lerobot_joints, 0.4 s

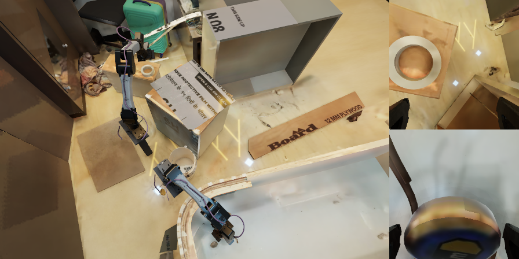R joints -81 186 98 21 2 7, 64 -648 49, 3 -40 -92, -100 -3 -1, 89. L joints 49 137 112 -41 10 -8, 388 606 450, 39 19 -90, 77 -60 21, 77. Camera -63 -488 1559, 28 34 -90, 77 -63 0
{"right_j1.pos": -80.7, "right_j2.pos": 185.7, "right_j3.pos": 98.1, "right_j4.pos": 21.3, "right_j5.pos": 2.0, "right_j6.pos": 7.0, "right_grip.pos": 99, "left_j1.pos": 49.0, "left_j2.pos": 137.5, "left_j3.pos": 112.3, "left_j4.pos": -41.0, "left_j5.pos": 9.9, "left_j6.pos": -7.6, "left_grip.pos": 85}

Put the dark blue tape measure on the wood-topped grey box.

{"right_j1.pos": -80.9, "right_j2.pos": 185.8, "right_j3.pos": 98.1, "right_j4.pos": 20.0, "right_j5.pos": 1.1, "right_j6.pos": 6.6, "right_grip.pos": 99, "left_j1.pos": 49.0, "left_j2.pos": 137.5, "left_j3.pos": 112.3, "left_j4.pos": -41.0, "left_j5.pos": 9.9, "left_j6.pos": -7.6, "left_grip.pos": 86}
